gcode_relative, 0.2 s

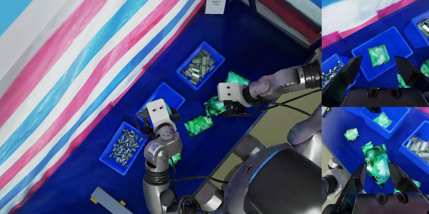R 184 -116 100, 28 53 -80, 70 -68 -21, 47. L 308 30 82, 51 -28 -81, -45 -89 2, 73. Camera 236 95 890, 10 -10 -99, -72 -70 0

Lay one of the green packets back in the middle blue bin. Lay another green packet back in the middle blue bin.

T1 G91 G1 X19.7 Y19.2 Z-0.7 A-0.1 B0.4 C0.0 S3.0
T2 G91 G1 X-22.0 Y14.2 Z-3.1 A-0.5 B0.8 C-2.8 S71.5
